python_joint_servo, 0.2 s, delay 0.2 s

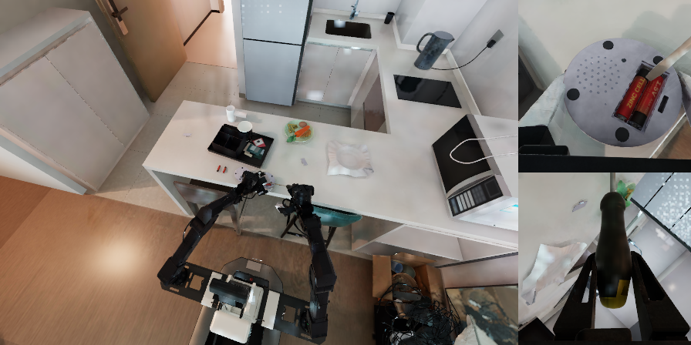R joints 25 121 -121 34 -6 -116, 485 -124 195, 81 24 -54, 28 63 72, 28. L joints -25 146 -113 -2 -8 25, 571 30 38, 74 -49 -46, -66 -66 -35, 88. Camera 26 -81 1023, 51 14 -85, 28 -96 0
right.servo_j([0.429, 2.119, -2.113, 0.596, -0.113, -2.031])
right.gripper.move(0.028)
left.servo_j([-0.441, 2.555, -1.980, -0.039, -0.140, 0.433])
left.gripper.move(0.088)

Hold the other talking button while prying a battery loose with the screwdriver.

right.servo_j([0.427, 2.110, -2.077, 0.564, -0.115, -2.034])
right.gripper.move(0.000)
left.servo_j([-0.441, 2.552, -1.982, -0.039, -0.137, 0.428])
left.gripper.move(0.047)
